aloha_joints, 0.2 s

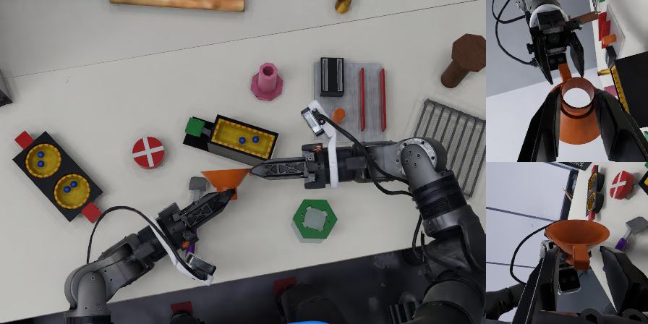R joints -42 -41 19 23 98 70 29, 290 -30 124, 15 98 -12, 24 -16 -96, 32. L joints -16 33 -5 0 84 -56 22, 267 25 110, 39 -92 1, 26 10 -96, 29. Camera 77 36 958, 26 -5 -96, -20 -98 0
[-0.278, 0.570, -0.096, 0.004, 1.466, -0.986, 0.392, 0.35, -0.739, -0.717, 0.326, 0.409, 1.713, 1.222, 0.509, 0.39]

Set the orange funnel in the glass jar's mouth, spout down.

[-0.278, 0.570, -0.096, 0.004, 1.466, -0.986, 0.392, 0.19, -0.738, -0.717, 0.326, 0.408, 1.716, 1.221, 0.508, 0.39]
